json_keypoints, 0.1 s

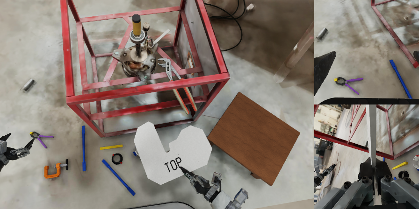R 192 -174 406, 76 60 -27, 10 -51 -85, 4. L 420 469 367, 76 -28 -58, -34 -94 0, 101. Camera 170 -26 1297, 32 -9 -94, -14 -99 5
{"right": {"points": [101.0, -245.4, 437.9, 190.7, -167.8, 415.9, 193.0, -180.1, 395.4]}, "left": {"points": [328.7, 502.1, 437.1, 399.5, 411.8, 367.1, 441.2, 525.8, 367.3]}}

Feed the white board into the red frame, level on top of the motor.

{"right": {"points": [100.7, -239.0, 443.6, 191.9, -163.1, 422.9, 193.8, -172.9, 405.6]}}
